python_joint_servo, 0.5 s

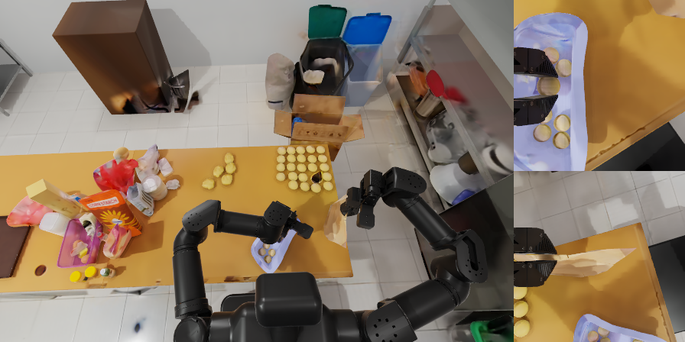R joints -93 -73 84 -102 -9 -42 102, 393 -312 240, 0 0 -100, 27 96 0, 9. L joints 90 166 80 -111 11 64 -71, 349 -49 90, 0 0 -100, -83 56 0, 26. Camera 53 54 1228, 49 0 -87, -4 -100 -2
right.servo_j([-1.624, -1.275, 1.471, -1.779, -0.162, -0.736, 1.777])
right.gripper.move(0.009)
left.servo_j([1.569, 2.896, 1.398, -1.937, 0.191, 1.115, -1.237])
left.gripper.move(0.026)

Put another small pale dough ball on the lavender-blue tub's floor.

right.gripper.move(0.000)
left.servo_j([1.670, 2.914, 1.333, -1.851, 0.151, 1.051, -1.159])
left.gripper.move(0.020)
